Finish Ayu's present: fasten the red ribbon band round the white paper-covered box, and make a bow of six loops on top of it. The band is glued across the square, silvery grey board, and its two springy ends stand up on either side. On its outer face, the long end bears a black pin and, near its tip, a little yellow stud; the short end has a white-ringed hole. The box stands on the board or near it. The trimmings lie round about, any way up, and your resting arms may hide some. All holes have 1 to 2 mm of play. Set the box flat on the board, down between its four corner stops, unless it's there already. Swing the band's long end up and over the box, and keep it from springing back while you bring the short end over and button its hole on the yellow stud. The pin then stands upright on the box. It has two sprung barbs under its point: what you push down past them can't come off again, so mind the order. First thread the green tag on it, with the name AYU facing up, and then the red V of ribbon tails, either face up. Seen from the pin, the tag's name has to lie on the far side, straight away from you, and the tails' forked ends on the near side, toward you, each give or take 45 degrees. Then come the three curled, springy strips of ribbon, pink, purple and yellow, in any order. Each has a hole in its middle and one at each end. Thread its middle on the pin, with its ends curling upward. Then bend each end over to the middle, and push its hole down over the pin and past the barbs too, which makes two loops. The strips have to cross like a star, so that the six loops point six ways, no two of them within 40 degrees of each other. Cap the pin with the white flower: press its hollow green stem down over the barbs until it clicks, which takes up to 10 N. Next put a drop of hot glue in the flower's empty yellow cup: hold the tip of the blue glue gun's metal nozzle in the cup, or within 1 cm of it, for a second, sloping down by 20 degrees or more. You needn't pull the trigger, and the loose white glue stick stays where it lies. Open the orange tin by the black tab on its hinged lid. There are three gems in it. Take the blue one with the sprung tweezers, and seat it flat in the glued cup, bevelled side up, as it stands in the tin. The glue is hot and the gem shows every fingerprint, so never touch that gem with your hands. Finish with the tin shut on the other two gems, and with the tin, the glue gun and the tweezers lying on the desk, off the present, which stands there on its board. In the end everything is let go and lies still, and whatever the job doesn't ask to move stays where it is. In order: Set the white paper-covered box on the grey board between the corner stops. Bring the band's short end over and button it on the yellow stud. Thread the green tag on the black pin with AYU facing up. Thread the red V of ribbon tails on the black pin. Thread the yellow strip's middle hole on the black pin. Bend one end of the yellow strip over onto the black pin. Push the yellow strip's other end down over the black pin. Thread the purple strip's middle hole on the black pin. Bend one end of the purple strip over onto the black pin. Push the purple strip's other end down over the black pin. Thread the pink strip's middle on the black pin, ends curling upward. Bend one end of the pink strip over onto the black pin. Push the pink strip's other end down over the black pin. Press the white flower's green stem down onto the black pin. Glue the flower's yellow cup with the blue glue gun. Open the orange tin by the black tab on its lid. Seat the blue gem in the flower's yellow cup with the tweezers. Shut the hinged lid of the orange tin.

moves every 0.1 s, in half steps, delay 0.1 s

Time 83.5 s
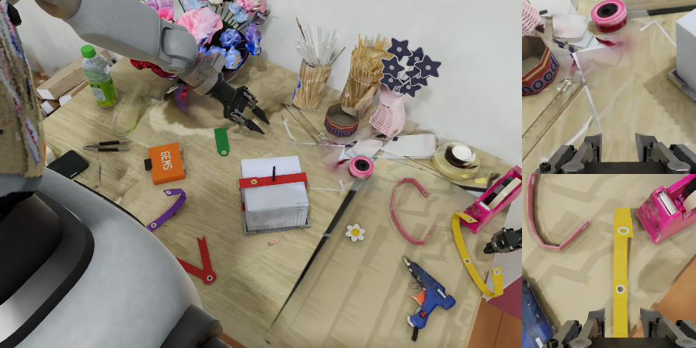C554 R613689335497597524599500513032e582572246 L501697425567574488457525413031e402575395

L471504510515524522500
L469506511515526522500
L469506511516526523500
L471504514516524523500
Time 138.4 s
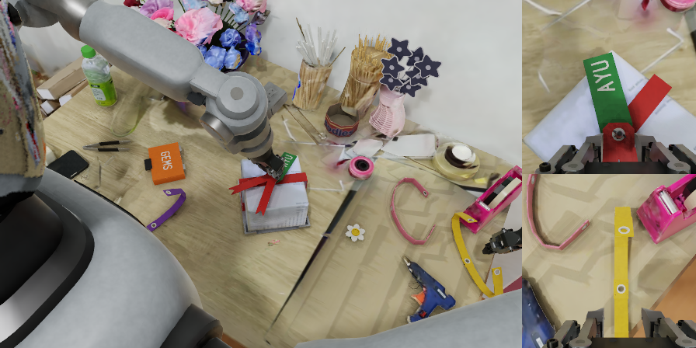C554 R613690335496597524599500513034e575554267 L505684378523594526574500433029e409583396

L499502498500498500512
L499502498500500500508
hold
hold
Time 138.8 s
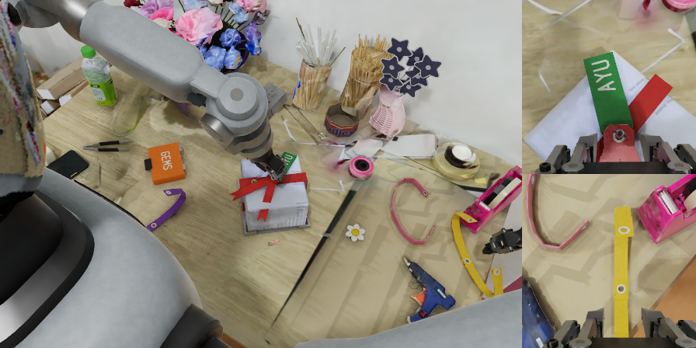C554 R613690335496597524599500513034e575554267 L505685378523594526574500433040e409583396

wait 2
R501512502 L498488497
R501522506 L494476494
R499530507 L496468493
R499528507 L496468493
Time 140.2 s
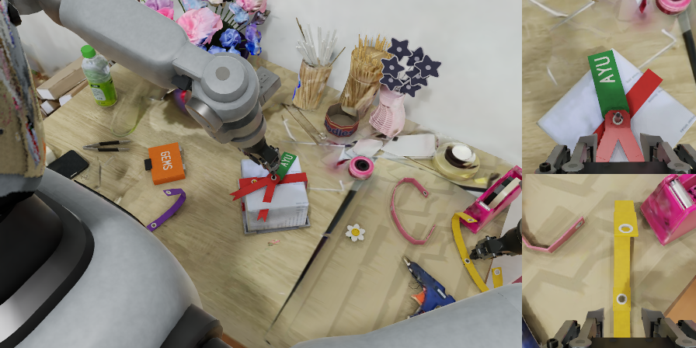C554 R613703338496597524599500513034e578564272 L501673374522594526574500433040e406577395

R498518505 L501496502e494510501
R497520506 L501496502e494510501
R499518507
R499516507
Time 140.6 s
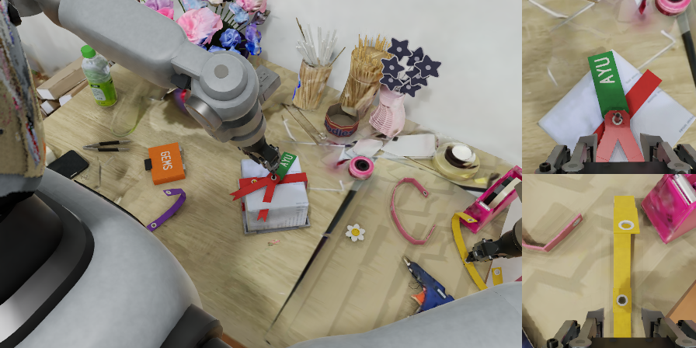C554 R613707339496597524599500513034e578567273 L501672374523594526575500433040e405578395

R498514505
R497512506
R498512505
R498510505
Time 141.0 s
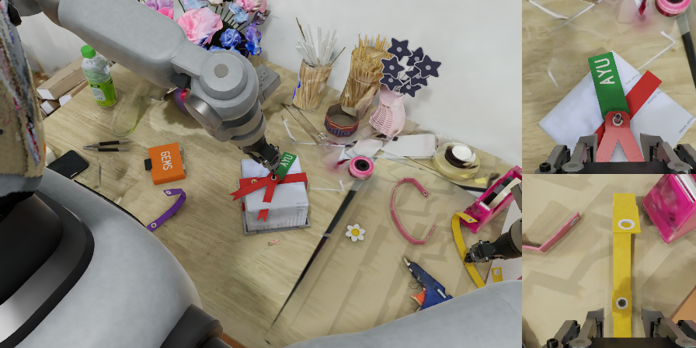C554 R613710339496597524599500513034e578569275 L501672375523594526574500433040e405578395

R498508505
R497508506
R497508506
R498508505
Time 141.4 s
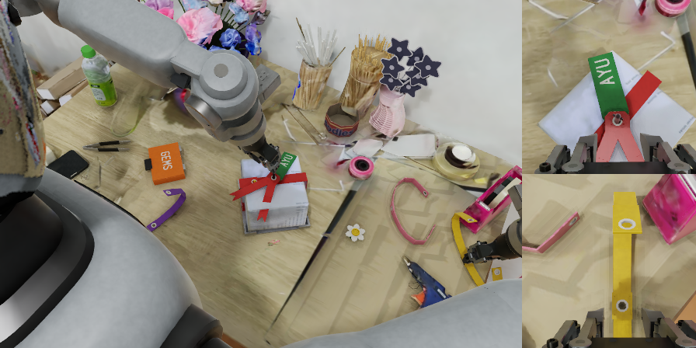C554 R613711340497597524599500513034e578571276 L501672375523594526574500433040e405578395

R498508505
R498508505
R498508505e502508496
R498506505e504508495
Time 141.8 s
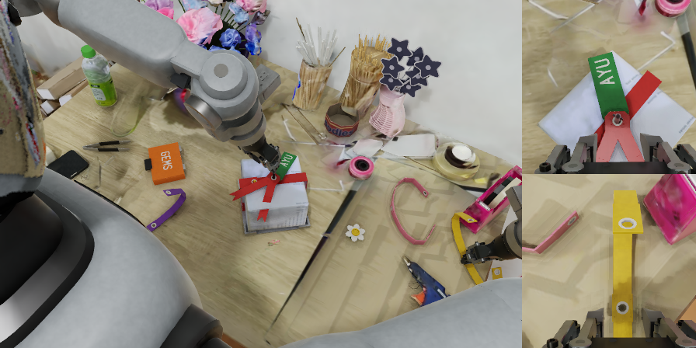C554 R613713340497597524599500513034e579572276 L501672375523594526574500433040e405578395

R498508501
R500506500
R500506500
R499506503
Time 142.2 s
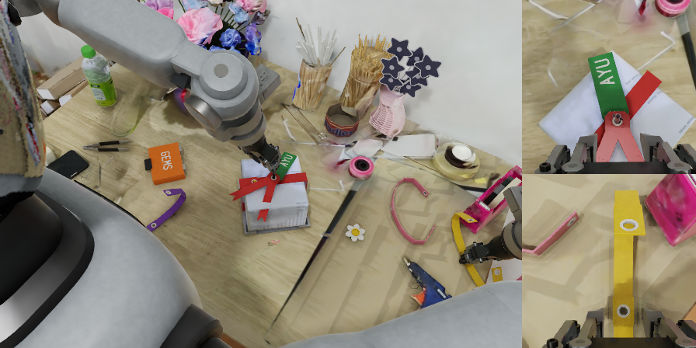C554 R613714341497597524599500513034e579573276 L501672375523594526574500433040e405578395

R497506502
R498502504
R497502502500500500478
R496502500500500500478
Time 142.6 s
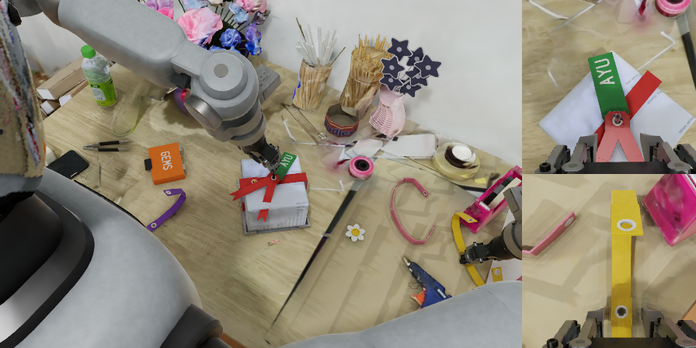C554 R614715341497597524599500513028e579574276 L501672375523594526574500433040e405578395

R494502501500500500485
R494502501500500500493
R493502499498500501493
R495502498498500501493
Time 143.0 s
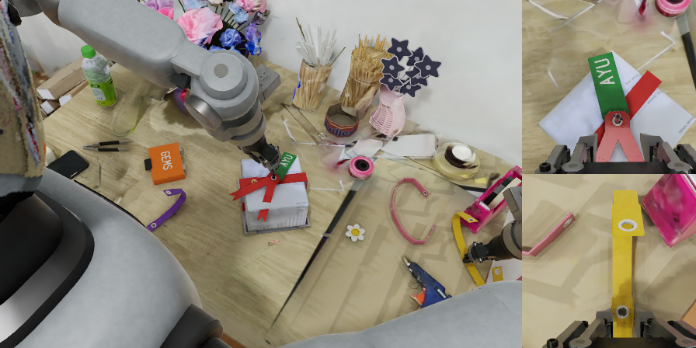C554 R613715341497597524599499512020e579574276 L501672375523594526574500433040e405578395

R495502498
hold
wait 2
R497494499 L489502497498500501500
R497486499 L477506497497502502500
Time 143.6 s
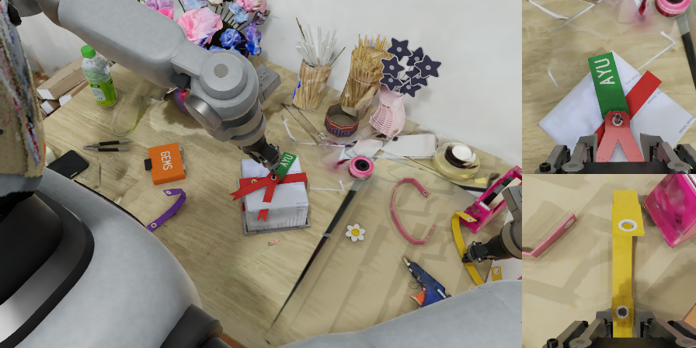C554 R613715341497597524599500513020e579574276 L501672375523594526574500433040e405578395

R500478500 L472508495
R504476500 L469510494498500504500
R503478498 L470510492496502505500
R502478496 L471508493496502505500
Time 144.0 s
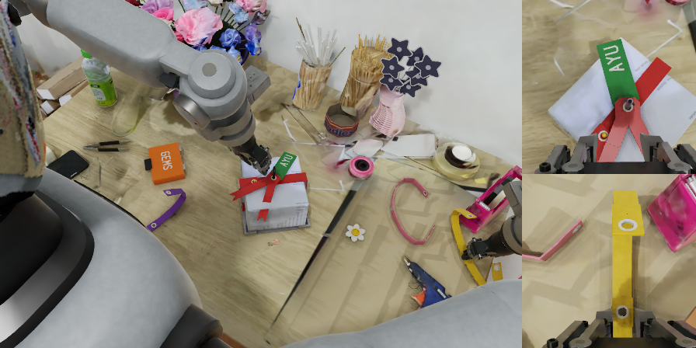C554 R612711342497597524599500513020e579571275 L495673374521595523574500432040e400579395

R502480496 L475506496
R494484501 L475506496497500502500
R484486504502502499490 L474508494
R479486507502504499490e501488481 L474508494498502504500
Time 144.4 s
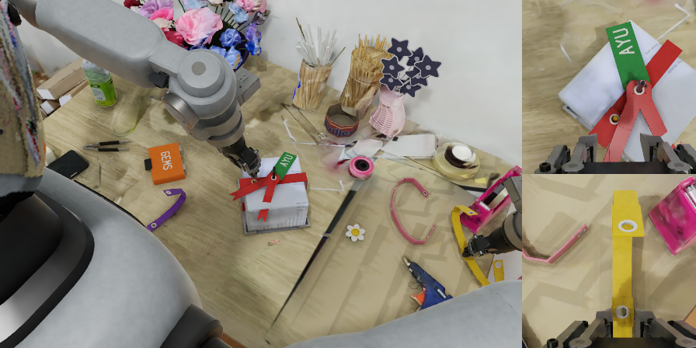C554 R610708342497597524599500513020e578568274 L490674373520596521573500432040e396579395

R476486507 L473508492
R475484512503504501490 L472506495498500504500
R476484511 L472506495497502502500
R477484508500504500490 L473506497497502502500
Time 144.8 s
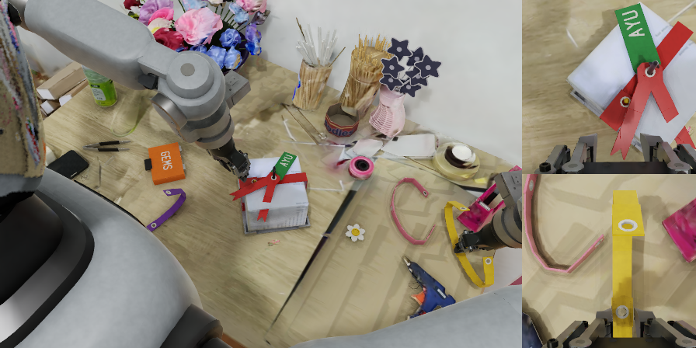C554 R605706343497597525600500510020e578566272 L484676372518597519572500431040e391579395

R486488508 L482506496
R484488509 L484504495498500504500
R481488511502504499490 L479506496
R475486512 L476506498498500504500
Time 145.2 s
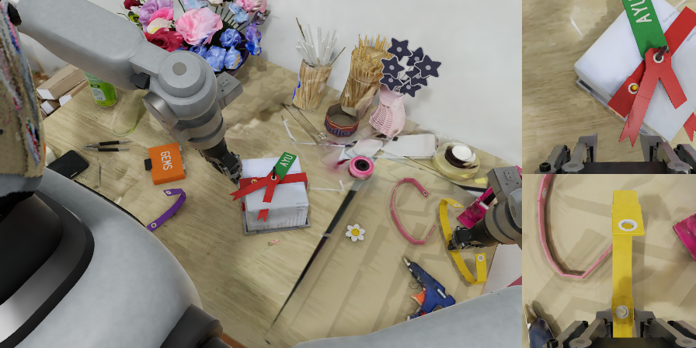C554 R601704345498597525600500507020e578564271 L480677371516597518572500431040e387580394

R474488510e492480509 L474506494
R476488511500504500490e491480512 L475506496497502502500
R478488510 L475508496
R477488508502504499490 L476506498498500504500
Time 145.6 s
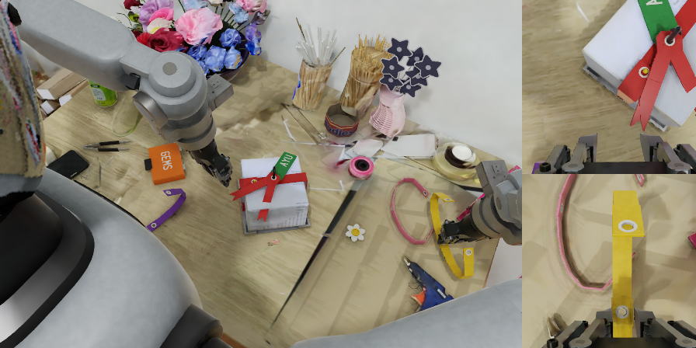C554 R596702346498597525600500505020e577561272 L476678371515598516572500430040e384580393

R478488510 L478506494e488490495
R477488508e490482510 L477506497498502501500
R478488510500504500490e488480516 L475506496497502502500
R478488510 L474506494
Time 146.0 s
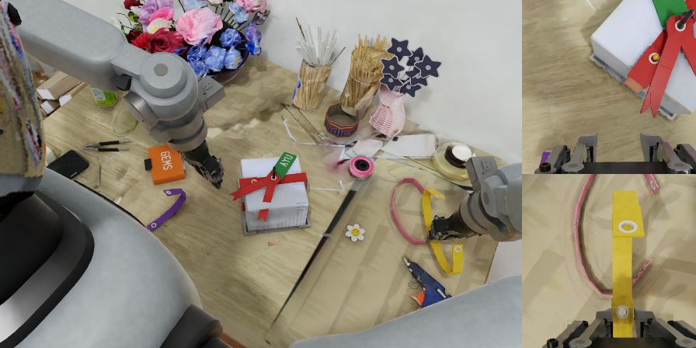C554 R590700349499597526600501503020e576558273 L470679370513598513571500430040e379580392

R476490507499502498490 L476506495498500504500
R475488509501504497490 L476506495
R475486512 L475506496498502504500
R474486510500502500490e487480514 L475506496
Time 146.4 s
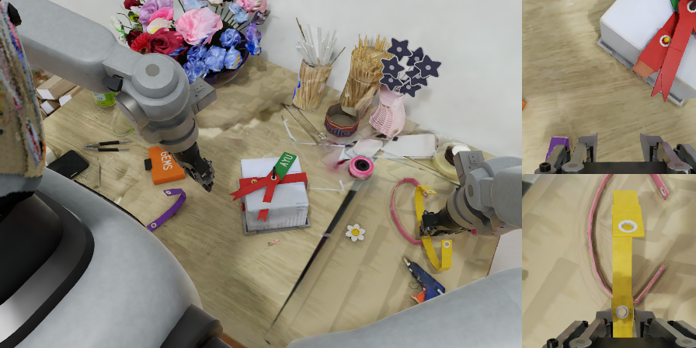C554 R586699350500597526600500500020e574556274 L466680369511599512571500429040e376580391

R478488510e485480518 L477506497e484486493
R482490508502502499490 L478506494497500502495e484486493
R481490506 L476504498498500504495
R475488509500504500490 L476506498497500502500
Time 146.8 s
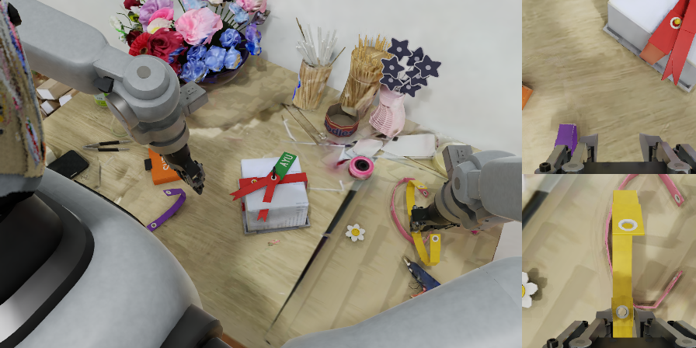C554 R580697351500597526600500499020e572553276 L462682368510599510570501429038e372579390

R476486514e484482516 L475506496497502502500
R476488514502502499490e483480519 L474506494
R480488509 L476506495498500504500
R478490506501504497490 L475506493e489488493
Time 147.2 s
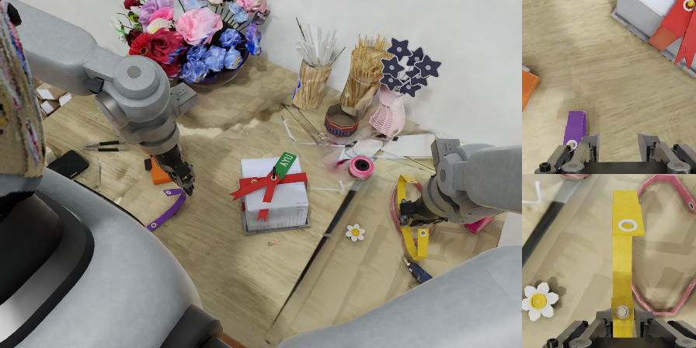C554 R574695353501596527600500496020e570550278 L456683367508599508570500428035e367579388

R480490509 L478506498498502504500e489486493
R475488512 L477506497
R477486513502502499490 L477506497497500502500
R476486514502504499490 L475506493
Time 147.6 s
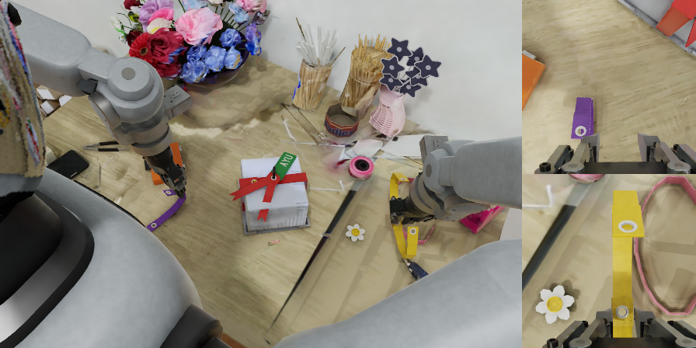C554 R569693354502596527600500494020e568549280 L451684367506600506569500427036e364578386

R475488512e484484516 L476506495497500502500
R475486512500502500490e484484516 L475506493e485488490
R478488510500502500490 L476506498498502504500e488486491
R477488513502504499490 L475506496
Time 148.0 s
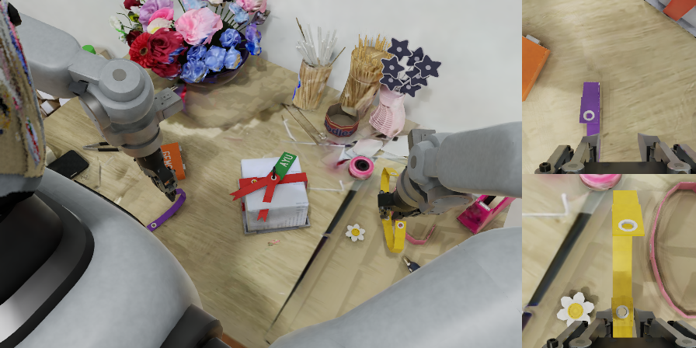C554 R564692356502596527600500491020e566546282 L446685366504600504568500427035e360578384

R479488512 L478504498
R476488511 L476504495497500502500
R477488513502502499490 L476506495e488490491
R476486514502504499490 L476506498498500504500e488488491
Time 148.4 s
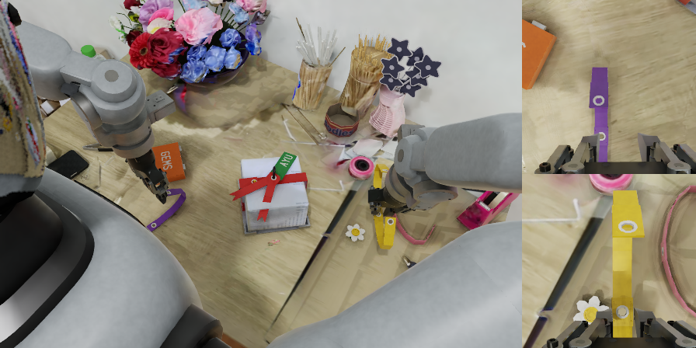C554 R560690358503596527599500489020e565545283 L442686365503600503568500427035e357579382

R476486514 L475506496
R476486514502502499490 L475506496497500502500
R475488512 L474506494497502502500
R475488512502502499490 L477506497498502504500e488490491
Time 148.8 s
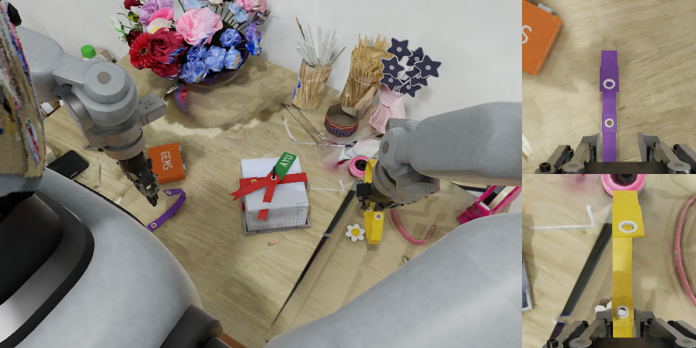C554 R554688359504596527599500487020e564544284 L437687364501600501567500426035e353578379

R477488513 L481506495e494486494
R477488513502504499490 L487502498
R477488513 L495500498
R475486512
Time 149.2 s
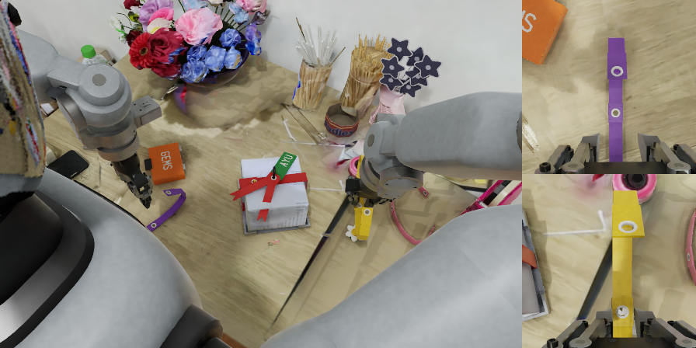C554 R548687361504596527599500484020e562543286 L434688364500600500567500426035e352577378

R476486514502502499490 Le509480504
R476486514502504499490 Le511476503
R476488514
R476486514502502499490e506508499
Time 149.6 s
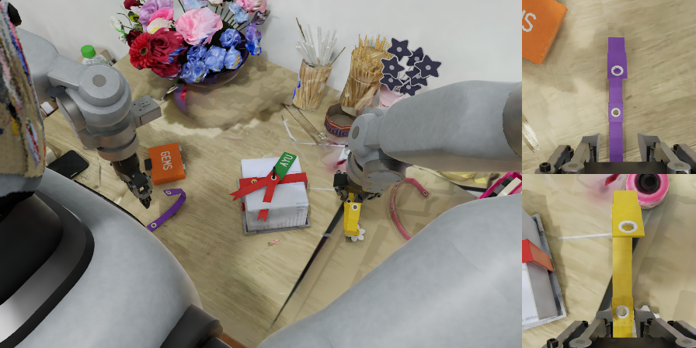C554 R543685363505596527598500482020e560542288 L434688364500600500567500425035e353575378

R477488513e513512495
R474490510501504502490 Le514474504
R475490509 Le516470505
R475488512502502499490
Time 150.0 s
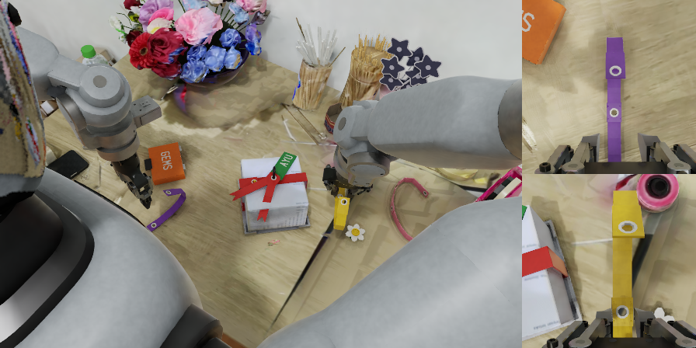C554 R538683365506596528598500480020e561544288 L434688364500600500567500426035e354573378

R475488512502504499490e512516500
R474488515e517522497
R470490512501504502490 Le515470503
R472488511 Le521464504
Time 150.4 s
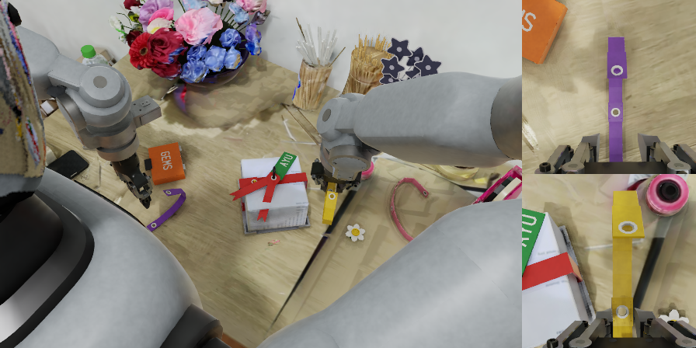C554 R534681366507596528597500478020e562545289 L434688364500600500567500426035e354571379

R476490511e510518501
R479490512502502499490e518526499
R474490510
R472488511503504501490 Le520468503
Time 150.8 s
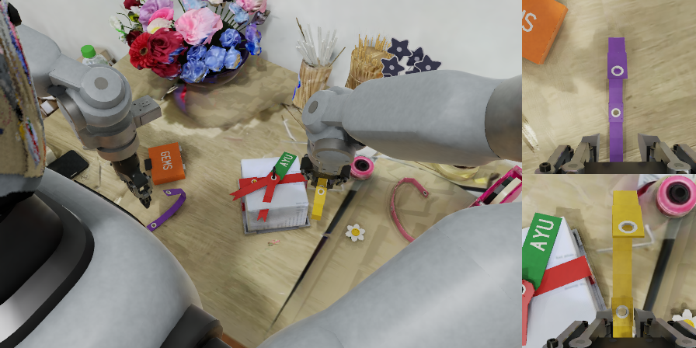C554 R528679368507596528597500476020e563549290 L434688364500600500567500426035e356567379

R473488513e510524506 Le523462503
R474490510502504499490e516534505
R472490511
R472490511
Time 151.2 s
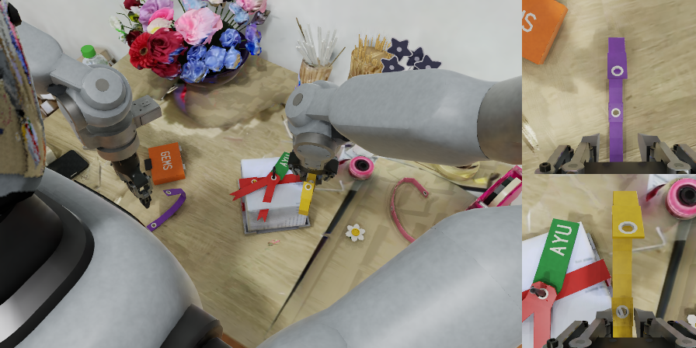C554 R523677370508595529596500473020e564552292 L434688364500600500567500426035e359564379

R477490513502502499490e511530507 Le523464501
R482490513e518542504 Le529460502
R479492512501504502490
R484490512
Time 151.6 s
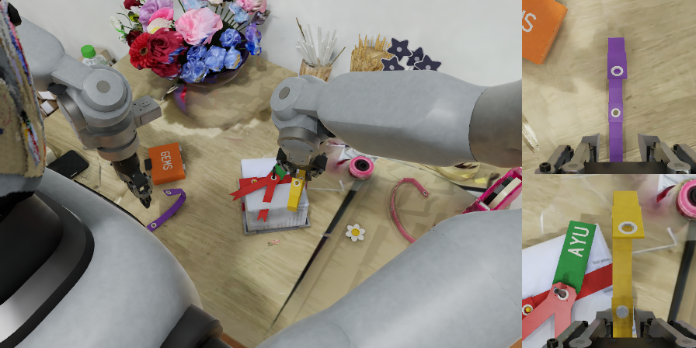C554 R518676371509595529596500472020e566558293 L434688364500600500567500426035e361560379

R486492512e512534505
R488492511502504499490e519546501 Le526466501
R486494508 Le530460499
R489492509
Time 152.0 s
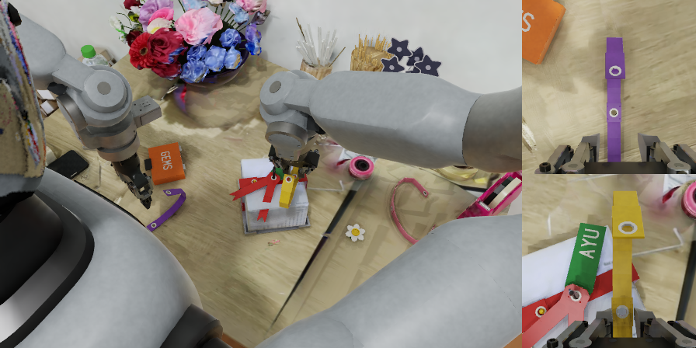C554 R515675372510595529596499471020e567563295 L434688364500600500567500426035e363558379

R493494508e512532500
R493494508e515544498
R492498507501504502490 Le527468499
R495496507 Le530464499
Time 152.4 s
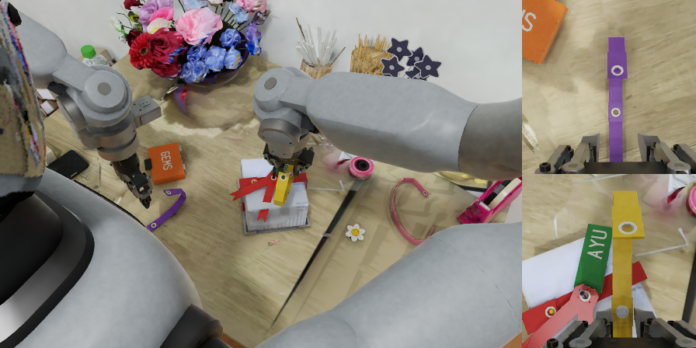C554 R512674373510595529595500470020e569569295 L434688364500600500567500426035e365555379

R495494507e507530501
R495494507e512540500
R493496508
R496496509 Le526472497
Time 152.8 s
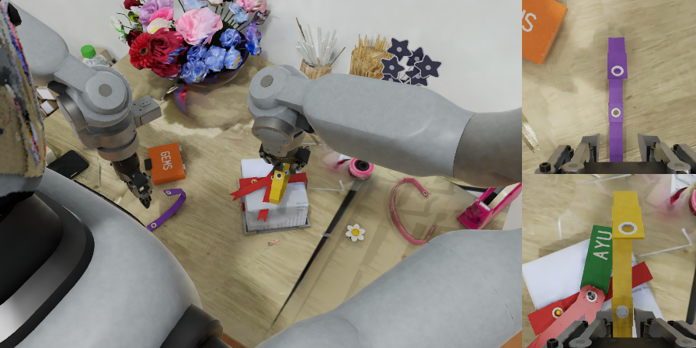C554 R511673373510595529595500469020e570574296 L434688364500600500567500426035e368552379

R495496507e504524502 Le529470498
R494496506500504500490e504530502
R494496506
R498494508
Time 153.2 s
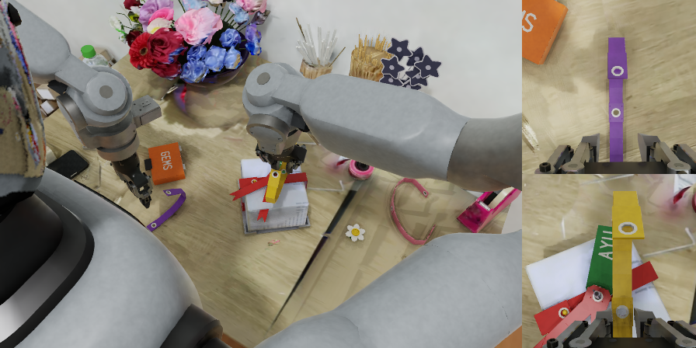C554 R509673374510595529595500468020e570577297 L434688364500600500567500426035e370549379

R499496507 Le520480498
R501498506e502510499 Le518482499
R503498505e503510498
R502498503
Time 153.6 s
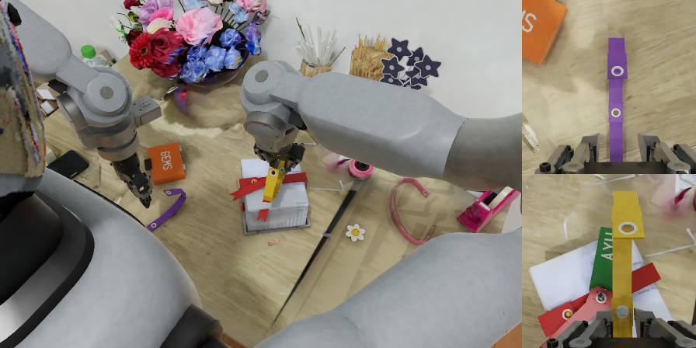C554 R508673374510595529595500468020e570578297 L434688364500600500567500426035e372548379

R506498503
R506498503
R505498504
hold
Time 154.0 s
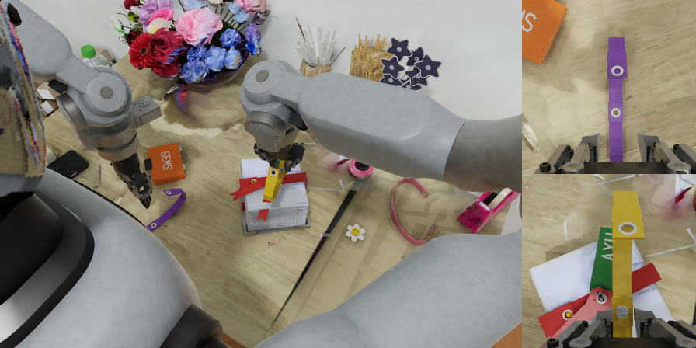C554 R509673374510595529595500467020e570578297 L434688364500600500567500426035e372547379

hold
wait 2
R498502504
R495504507
R491506508
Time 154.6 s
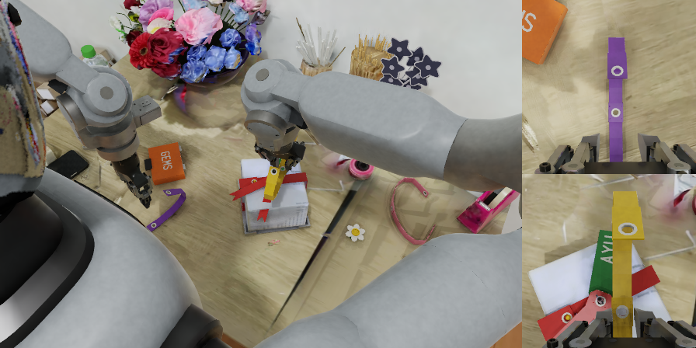C554 R509673375510595529595500467020e570579298 L434688364500600500567500426035e372547379

R491506508
R491506508e499522507
R491506508e498524505
R487508505
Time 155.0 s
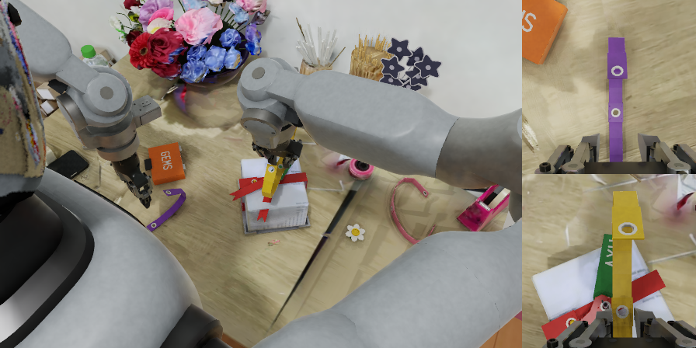C554 R508673377511595529594499467020e569580299 L434688364500600500567500426035e372547379

R491506508
R492506507
R491506508
R489506509
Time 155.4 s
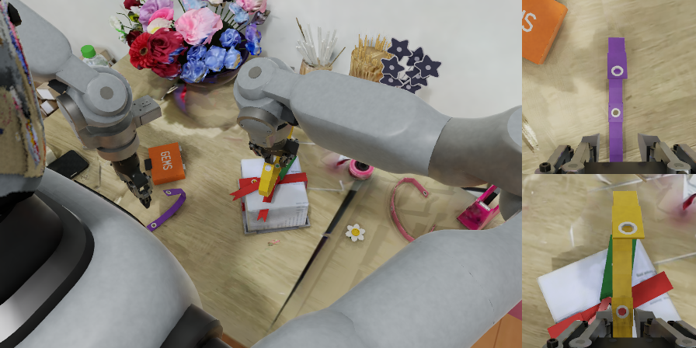C554 R506674378510595529595500468020e568583301 L434688364500600500567500426035e372547379

R491506508e497518506
R494504506e501516502
R496504500
R497506499
